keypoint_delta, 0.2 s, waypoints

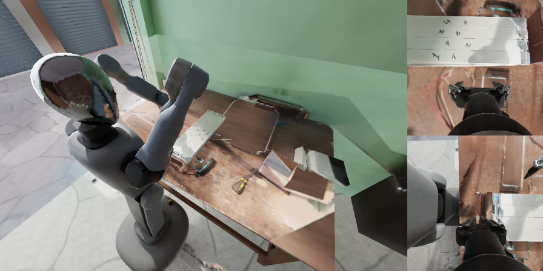R -235 790 541, -11 99 9, 54 -2 84, 16. L -236 827 843, 18 98 -11, -54 1 -84, 103. Camera 874, 0 72 70, 100 0 0

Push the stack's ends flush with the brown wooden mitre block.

R501524501506500511488501483 L500500500500500500500500500
